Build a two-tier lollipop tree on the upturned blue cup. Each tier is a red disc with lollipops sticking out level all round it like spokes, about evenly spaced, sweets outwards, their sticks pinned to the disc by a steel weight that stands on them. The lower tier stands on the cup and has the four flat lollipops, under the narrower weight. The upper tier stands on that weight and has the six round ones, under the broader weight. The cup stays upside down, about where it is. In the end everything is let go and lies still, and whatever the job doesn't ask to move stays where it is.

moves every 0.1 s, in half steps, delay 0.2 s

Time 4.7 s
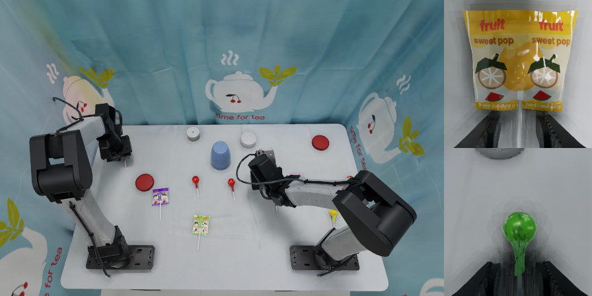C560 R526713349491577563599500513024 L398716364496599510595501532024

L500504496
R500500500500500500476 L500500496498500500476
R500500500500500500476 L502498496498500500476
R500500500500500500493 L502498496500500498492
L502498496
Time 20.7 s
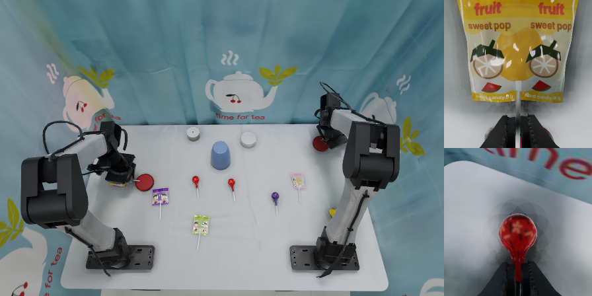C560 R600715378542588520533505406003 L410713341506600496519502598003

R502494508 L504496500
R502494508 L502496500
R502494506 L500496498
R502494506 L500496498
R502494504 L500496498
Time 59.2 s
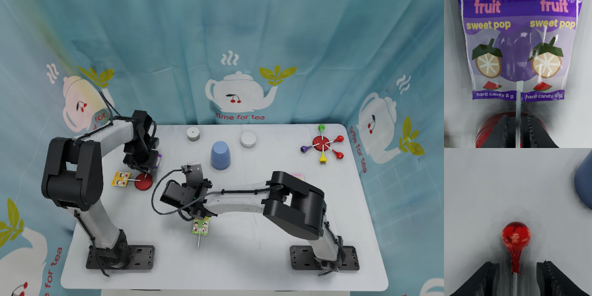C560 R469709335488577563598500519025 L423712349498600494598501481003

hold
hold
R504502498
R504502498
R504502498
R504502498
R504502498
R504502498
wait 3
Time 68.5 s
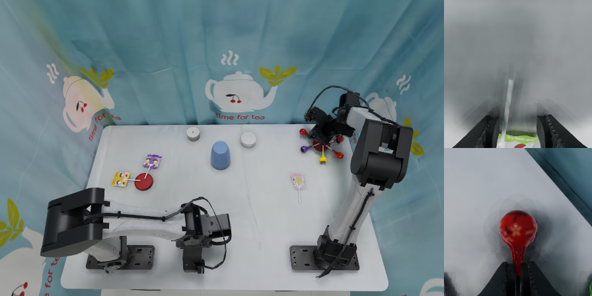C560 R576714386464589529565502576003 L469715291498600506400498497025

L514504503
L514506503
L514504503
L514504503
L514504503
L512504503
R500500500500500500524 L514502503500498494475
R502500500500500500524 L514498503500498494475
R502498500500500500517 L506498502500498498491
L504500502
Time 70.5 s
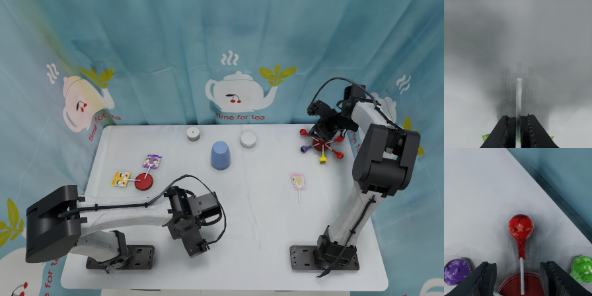C560 R574700385467589532569500573035 L459709301499600505420502440002

R406510471490550497520 L422492538491368488498
R407506485492556494514 L426490538493368488498
R410500503496562494519 L426492538495370488498
R412498511498564496513 L428492538497370488498
R413500517498566496514 L430494540499372488498
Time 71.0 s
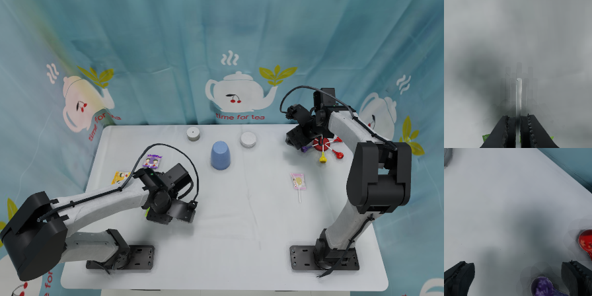C560 R552700375476592530582503558066 L442709311500600502494502400002

R413500519498568496508 L432492542501372488498
R410498531498568498505 L432492546505372488498
R406500543496568498500 L433492550509370487498
R416516545494564498500 L439494552511378489498
R426530538492560496500 L443494551512384491498
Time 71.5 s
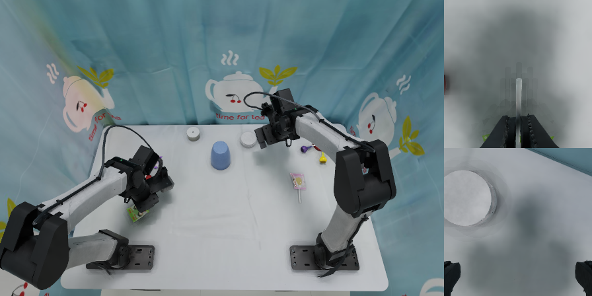C560 R530698376487594533596503530080 L426709320501600504571502430002

R448544529492552496500 L460502542510412493498
R463550526494542494500 L474508536510436493498
R483544519496530494500 L490510533510462495498
R493534518500522494500 L496512528508478496498
R497522516502514496500 L499512520506488498498
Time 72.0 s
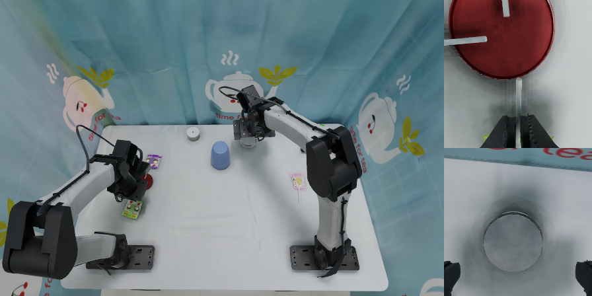C560 R518702380495595530600503506080 L418710325500600507596502474002

R497514518504510496500 L501508516506492498498
R497512516504506496500 L501502512506494498498
R495512516504504496500 L501498510506496498498
R495514516 L500498508
R495514516 L500498506
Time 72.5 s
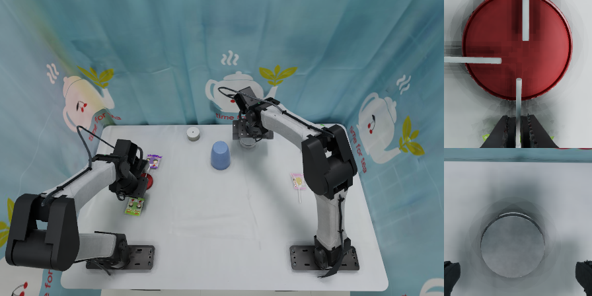C560 R518704380498595530600503499080 L418713328500600509598502480002

R497512514 L500498504
R499508510 L500498504
R498502508
R496498506
R496498504
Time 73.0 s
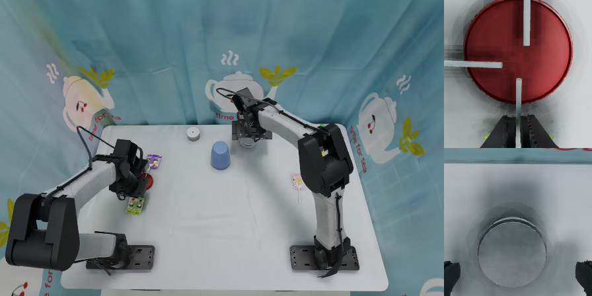C560 R518706382500595530600500498080 L418713328500599510598502481002

hold
hold
hold
hold
R498512500
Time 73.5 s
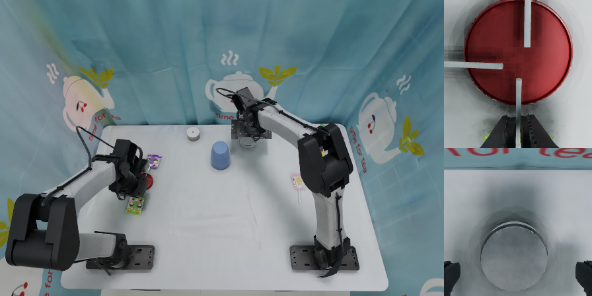C560 R518706383500595531600501498080 L418713329501599511598501481002

R496524500
R496542498
R498554496
R502556492
R503554490
R504540492
R504528492
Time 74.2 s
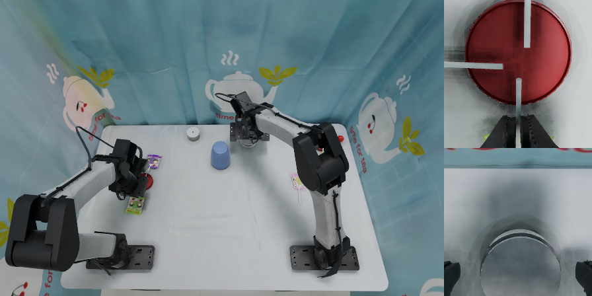C560 R517713383499595532600501498080 L418713329501599511598501481002

R506518492
R505516490
R507516486
R507518486
R509518485494500498500
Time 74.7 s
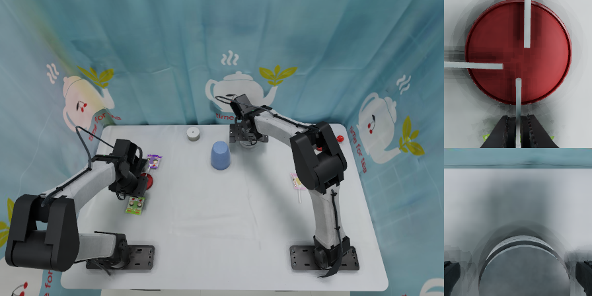C560 R516714384499594533600502498080 L418713329501599511598501481002

R507514488
R504508492
R502504494
R502504496
hold
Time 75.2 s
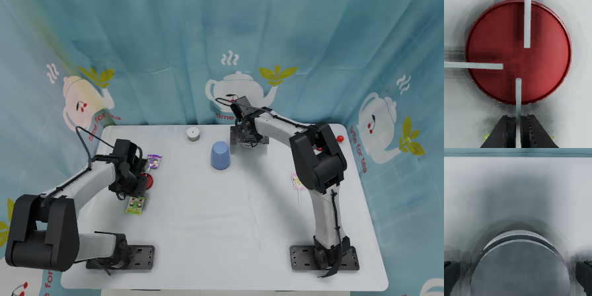C560 R517716383500595532600501498080 L418713329501599511598501481002

hold
hold
R500500498500500500460 L500498500500500500524
R500500498500500500460 L500498500500500500524
R500500500500500500460 L500498500500500500517
R500500500500500500460
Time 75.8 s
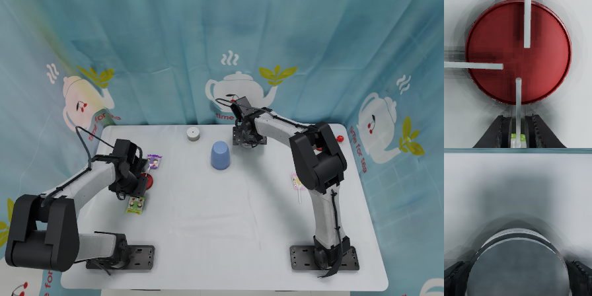C560 R517716382500595531600501498063 L418713329501599511598501481025

R500496500500500500460 L500486500
R500492498 L500474500
R508472496500496500490 L514456501500502500500
R516452491 L526444505504504500500
R537430482500486500490 L570458500508508498500
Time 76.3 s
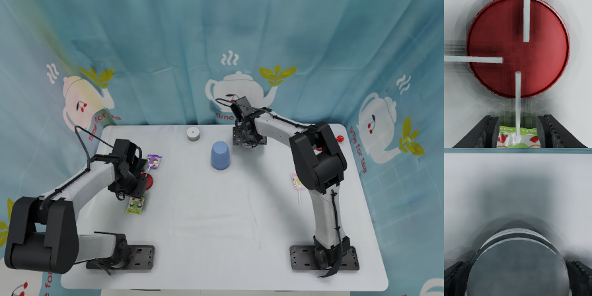C560 R517716382500595531600501498063 L418711328501599510598501481025

R556408471500478500490 L606478494510512497500
R584402471504468502490 L640494492512514497507
R595402481510460505490 L654498499516510497507
R601420486514452507490 L663496513522506495505
R600438490514446505490 L668494523528502492500
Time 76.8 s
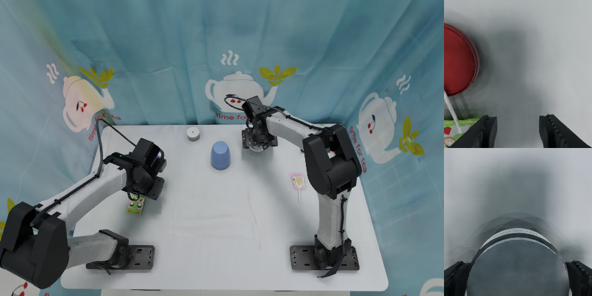C560 R528711375499597524600500506063 L436705326505599514595500468030

R594452499516442505490 L670492526529502490500
R591452511518440507490 L674492526529502488500
R589450521521438509490 L676492526529504488500
R592446525523436509490 L678492524529506486500
R594448527520436507490 L680492522529508486500
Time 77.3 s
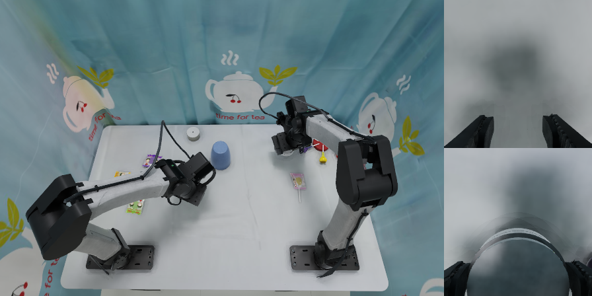C560 R555709370490598519595503532063 L474705325512596525589500455033

R592448529518434507490 L679494520529510486500
R588448539518434505490 L679494518529512486500
R585456547518436507490 L679496516527514486500
R570466540514442505490 L677496514527514486500
R554472531510450507490 L679496512527516486500
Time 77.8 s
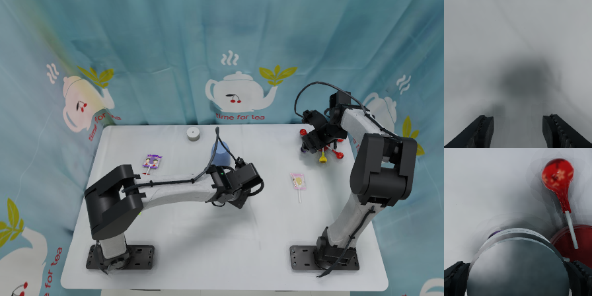C560 R578706374482597519582504557063 L509705325523591535584500445033

R527476522510460507490 L677500508525516487500
R509476518510470507490 L675502506525518487500
R495478514510478507490 L655506505524518491500
R489478515510484507490 L632512502522516495500
R489474519510490507490 L586524501518512499500
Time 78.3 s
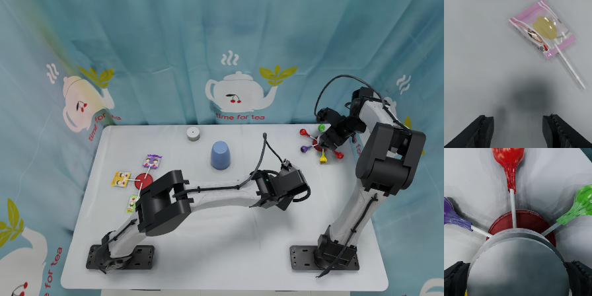C560 R588708376478596515570504571063 L546703326539582542577496436033

R489472521512492507490 L548536501514508503500
R489470521512494507490 L516534501510504505500
R489470521512494507490 L512524503508502504500
R489470521510494507490 L512514503508502502500
R489470519510494507490 L512510503508500502500
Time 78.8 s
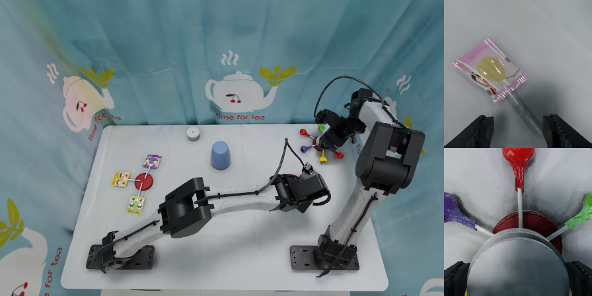C560 R587709376478596514568505573063 L556706326542580543574498432033

R493472518510496505490 L510514503508500502500
R495478512508498504490 L510514503508500502500
R496486506 L508516502506502502500
R498488504 L508510500
R500490502 L508498500
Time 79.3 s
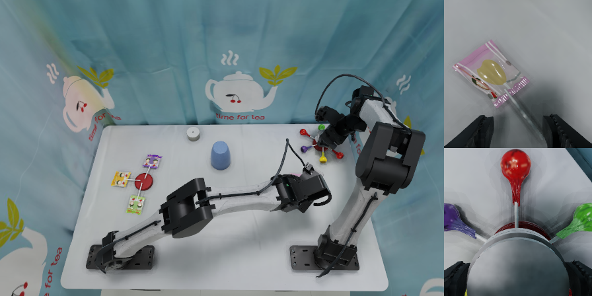C560 R586707378474595518566504575063 L556708327541580545574501432033

R502490502 L508492502
R502492500 L504492502
R502492500 L502494500
R502492500
R502492502
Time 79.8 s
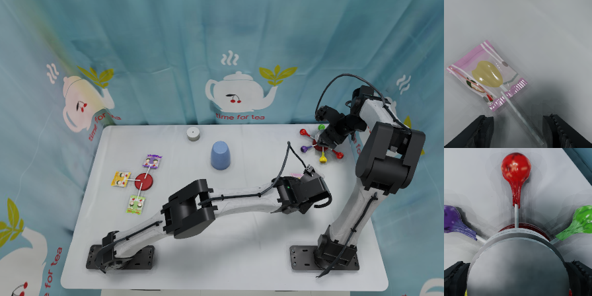C560 R586706379474595518566504575063 L557708327542578546573501432033

R500492500
R500494500
hold
hold
hold
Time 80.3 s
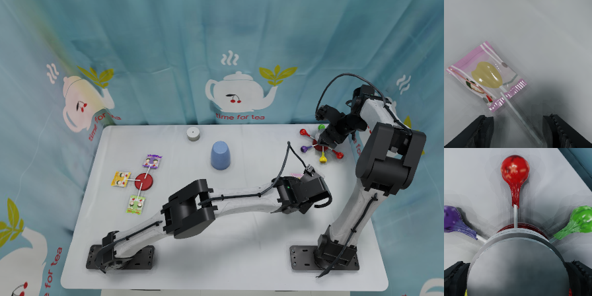C560 R586705379474595519566503575063 L557708327542578546573501432033

R502504500
R502504500
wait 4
R500510500 L500514496500498500500
R500516500 L500530494
R500524500 L500544494500496502500
R500534498 L498554494
R500540496 L498550498
R500544494 L494556500
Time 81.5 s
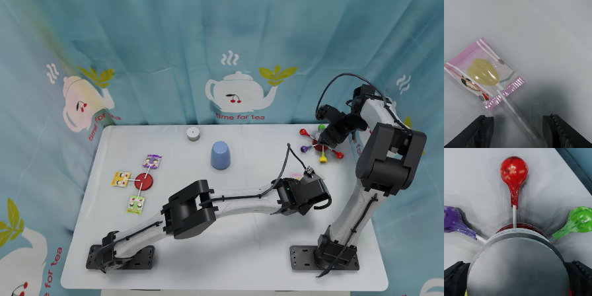C560 R586705379474595520566502575063 L558709326543578546573501431033

R497546490494500500490 L492554502500496504500
R498544492494500500490 L492548502500496506500
R500542492492500500490 L494542502500496504500
R499540490492500502490 L494538502
R499538490492500502490 L494536502
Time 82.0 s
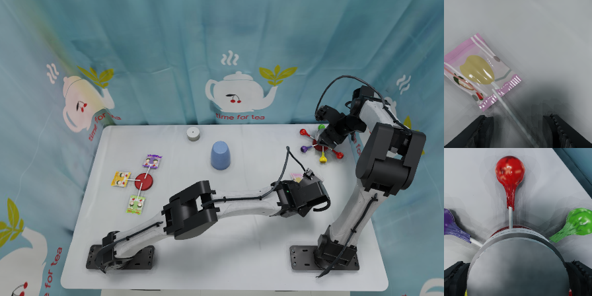C560 R586706380475594521566501575063 L558711325543578546573500432033

R499536490492500500490 L492538502500498506500
R497536490492500500490 L492536500498498506500
R497536490492500500490 L492526500
R499532490494500500490 L496510500
R500522492 L494510500
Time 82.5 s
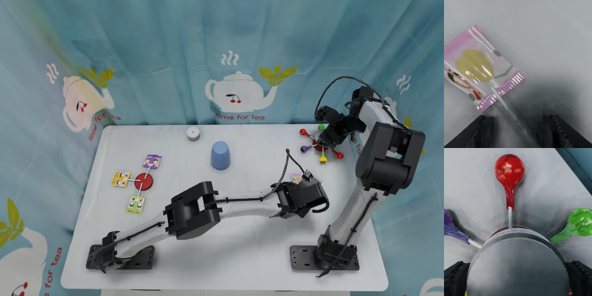C560 R586709380475595520566502575063 L558715326542578547574501433033

R502508496 L494510500
L494510500
L494510498
L496508498
L496510498
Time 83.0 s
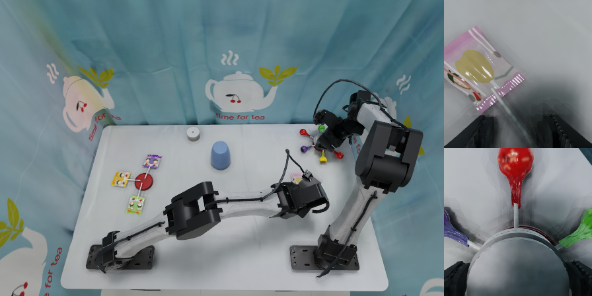C560 R586712379474595518566503575063 L558715326542577547574501433033

L496508498
L496508498
L496508496
L496508496
L496508496
L496508498
L496508498
L496508496
R498498500500500502519 L496502496498500504467
R500498500500500502519 L496498496498500504467
R498496500500500502517 L498498496498502502487
R498496500 L500498496
R498500500 L500498496
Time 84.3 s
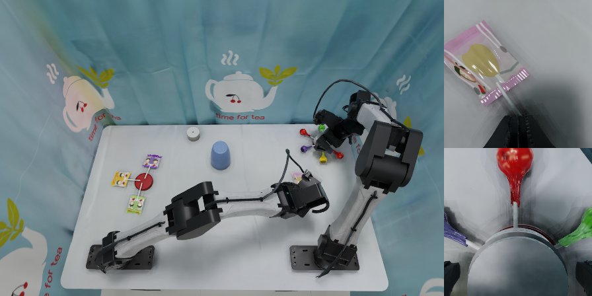C560 R586712378475595518566503575080 L557715326541578548575501433000

R500504502 L500498496
R500518500 L498486496
R500532498 L496474494
R498536496 L472458498496508502500
R498536496 L448438499496514502500
R498528498 L402440502496526504500
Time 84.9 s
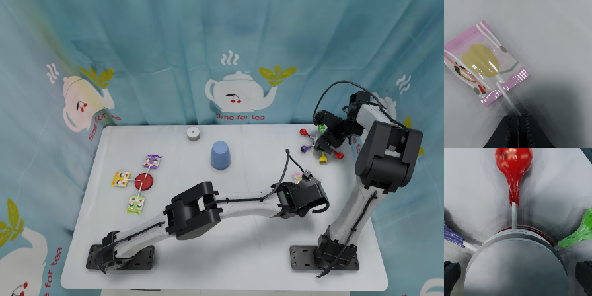C560 R586713378475595519566502575080 L557715326541577548575501433000

R498526496 L373442513496534502500
R498526494 L361442524498540496500
R498526492494500502500 L367440528499544490500
R496526492494500502500 L379440525501548486500
R495526490494500502500 L383440519503552484500
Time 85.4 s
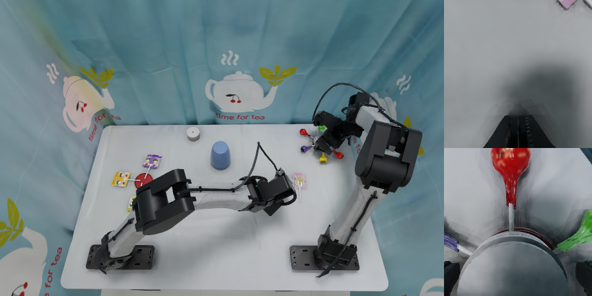C560 R586714379475595521566501575080 L526715327538586535563503423000

R495524490494500502500 L387438518505554482500
R498516494 L385438519507556484500
R500506498 L385436519509558483500
L383440517509560483500
L379442515509562485500
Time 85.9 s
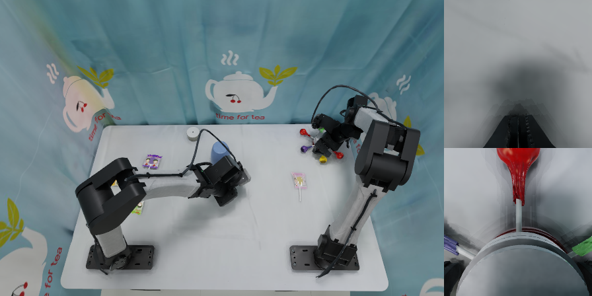C560 R586717378475595518566503575080 L492714330542589519544499410000

L374448511509562485500
L370454507511564487500
L366460502511566489500
L364462500512568491500
L362462498512568491500
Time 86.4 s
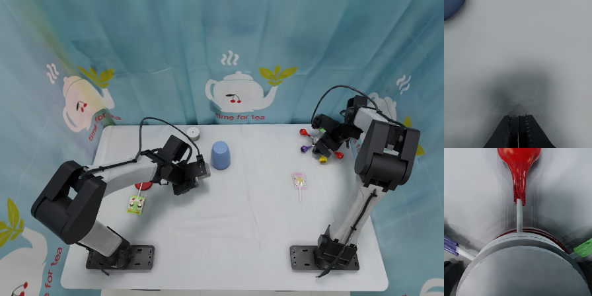C560 R586717378474595518566504575080 L461712336546588506522495403000

L374460503514566491500
L386466506514564491500
L424478500512554491500
L454486497512544491500
L482490499512532491500
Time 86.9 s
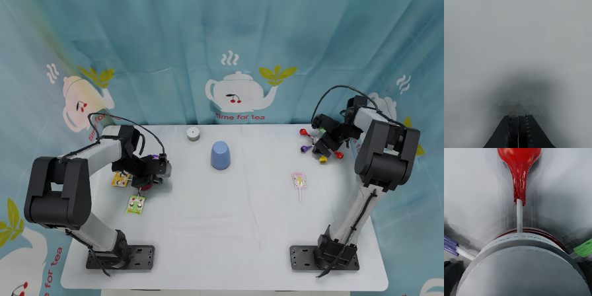C560 R586717378474595518566504575080 L432711338546588493496494400000

L490490507514522493500
L495486514514512495500
L495484516514508495500
L497484516512504497500
L499484516512504497500
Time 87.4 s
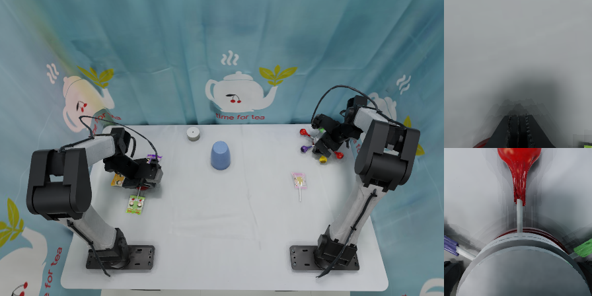C560 R586717378474595518566504575080 L429713335547587488484495401000

L499482518510502497500
L499482516510502497500
L499482518512502497500
L499480518512502497500
L499480518512502497500
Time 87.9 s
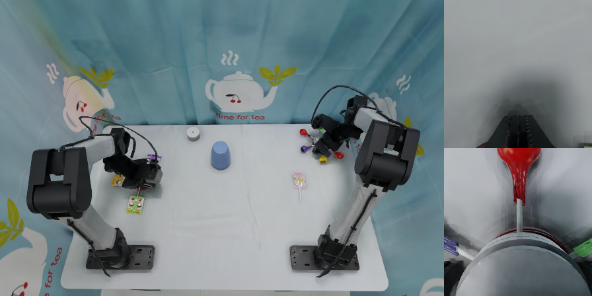C560 R586717378474595518566504575080 L429714335547587487483495402000

L501480516510502497500
L503482514508502498500
L502488508
L504494502
L504498496
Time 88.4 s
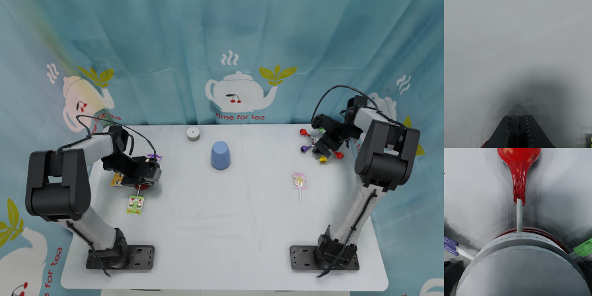C560 R586717378474595518566504575080 L428712338547588491482500402000

L504498496
L504498496
hold
hold
hold
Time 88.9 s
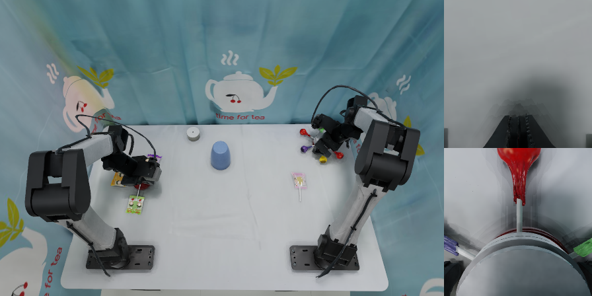C560 R586717378474595518566504575080 L429712338548587491481500402000

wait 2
R500490502 L500498500
R500484502 L500494502
R500464502 L500478500502498502500
R498448498 L498464500
R498430494 L494442496502494508517
R498418492 L492426494499488512517
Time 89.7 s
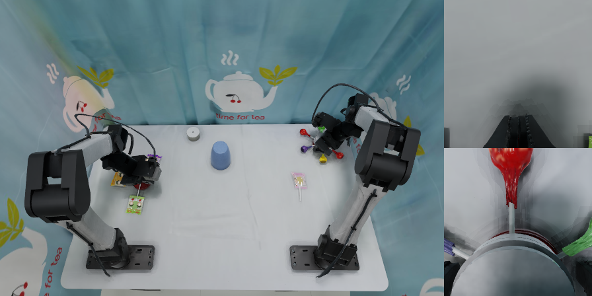C560 R586714379475595519566502575080 L429709338548587492481501402000

R495410488 L485420487497482522520
R493408484494500502500 L477420481496476530508
R484426465490508503494 L475436475492474535500
R475446449488518501494 L473452476490474535500
R453474409482540497476 L475476479489478527500
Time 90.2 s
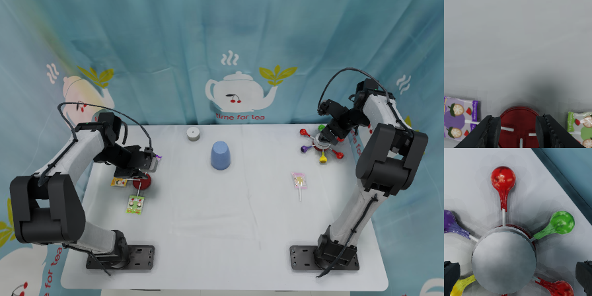C560 R587699381476594522566499575080 L428693339542591501489506401024

R441498379478560493480 L477492485489484521500
R426512356473576489468 L481502491493488516500
R430512358475588485478 L486504499497494512500
R438514361475598483478 L488504503499496510500
R442520361473606486489 L488504505500498508500
